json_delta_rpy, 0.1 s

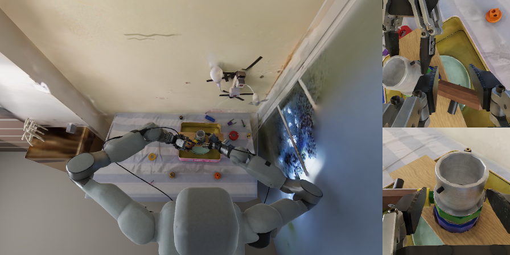R 506 -31 161, 59 61 -53, 72 -70 -1, 71. L 433 38 198, 1 -70 -71, -89 32 -33, 34. Camera 36 25 1293, 43 1 -90, 0 -100 -1

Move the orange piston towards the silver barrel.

{"right": {"position": {"x": -3.0, "y": -6.4, "z": 3.4}, "grip": 0.71}, "left": {"position": {"x": -20.7, "y": -18.7, "z": -4.0}, "rotation": {"roll": 0.4, "pitch": 3.1, "yaw": -1.3}, "grip": 0.35}}
